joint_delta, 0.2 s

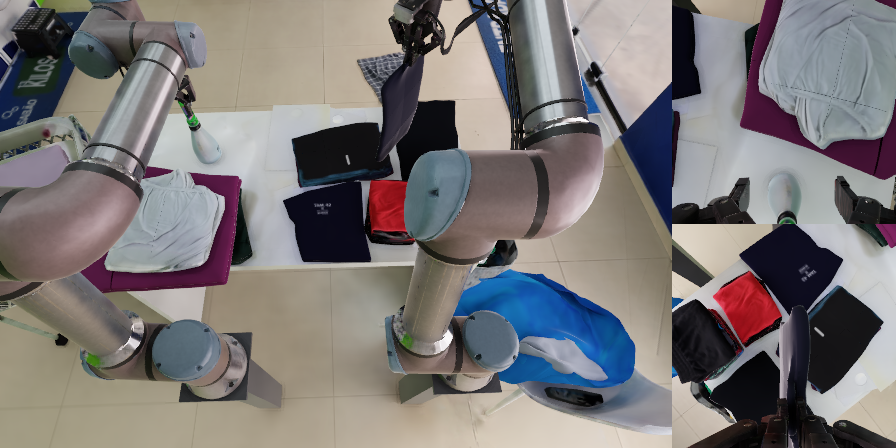R joints 88 -76 62 -78 -88 36, 598 -186 427, 4 3 -100, 61 79 4, 9. L joints 86 -82 85 -92 -90 -14, 557 399 313, -1 0 -100, -18 98 0, 74. Camera -162 -3 1011, 49 0 -87, -3 -100 -1

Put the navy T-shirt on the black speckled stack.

R408403620457503714491 L500500500500500500501
